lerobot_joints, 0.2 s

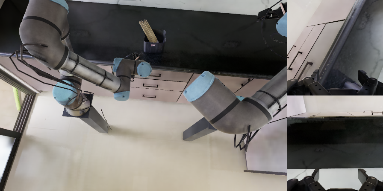R joints 44 -126 110 -96 -70 -40, 379 -516 426, 48 0 -88, 2 100 1, 88. L joints 3 -81 134 -132 -52 -32, 314 104 56, 61 18 -77, 65 45 61, 88. Camera -304 28 1054, 36 1 -93, 9 -100 2
{"right_j1.pos": 44.4, "right_j2.pos": -125.8, "right_j3.pos": 110.3, "right_j4.pos": -95.7, "right_j5.pos": -69.9, "right_j6.pos": -40.3, "right_grip.pos": 100, "left_j1.pos": 3.0, "left_j2.pos": -80.9, "left_j3.pos": 133.6, "left_j4.pos": -131.5, "left_j5.pos": -52.4, "left_j6.pos": -31.5, "left_grip.pos": 100}

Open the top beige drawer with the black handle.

{"right_j1.pos": 44.4, "right_j2.pos": -125.8, "right_j3.pos": 110.3, "right_j4.pos": -95.7, "right_j5.pos": -69.9, "right_j6.pos": -40.3, "right_grip.pos": 100, "left_j1.pos": -12.0, "left_j2.pos": -70.7, "left_j3.pos": 138.4, "left_j4.pos": -138.0, "left_j5.pos": -46.0, "left_j6.pos": -34.7, "left_grip.pos": 100}
